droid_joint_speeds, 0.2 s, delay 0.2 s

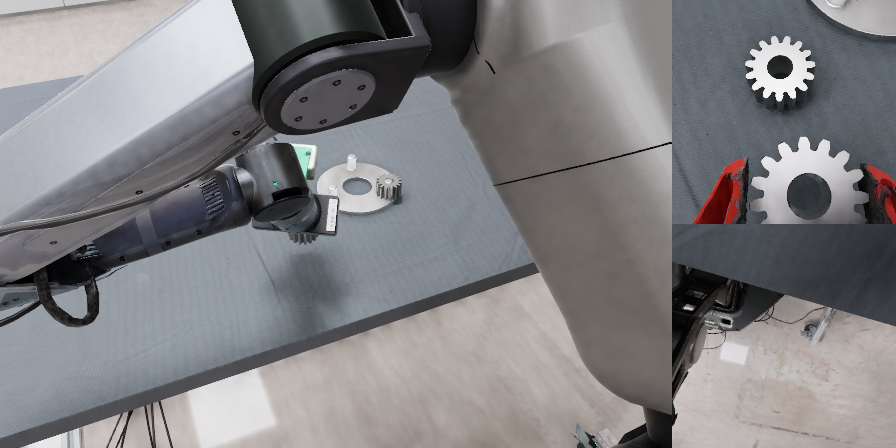R joints 33 123 -25 9 -89 84, 153 -243 183, -33 1 -94, 26 -96 -10, 98. L joints 17 125 -24 95 81 -65, 237 166 63, 54 -33 -77, -52 -85 0, 42. Camera -320 362 579, 69 -30 -66, -41 -91 0

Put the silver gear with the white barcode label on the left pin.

[0.00, 0.00, 0.00, 0.00, 0.00, 0.00, 0.01, -0.52, 0.48, -0.42, -0.51, -0.01, 0.00, 1.00]
